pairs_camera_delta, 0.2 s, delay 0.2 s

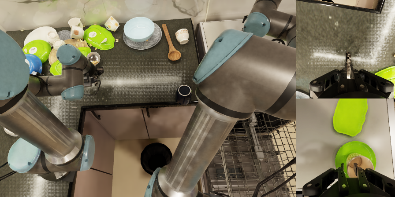R 445 -224 881, 10 44 89, -7 90 -43, 35. L -275 -118 950, 2 12 99, -99 16 0, 13. Camera 794, -7 -45 -89

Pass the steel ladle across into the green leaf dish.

R: position x=-2 y=-7 z=-12 rotation rx=+0.1 ry=+0.0 rz=+0.0 grip=-1 | L: position x=-2 y=-20 z=-41 rotation rx=-0.1 ry=+0.3 rz=+0.5 grip=-12
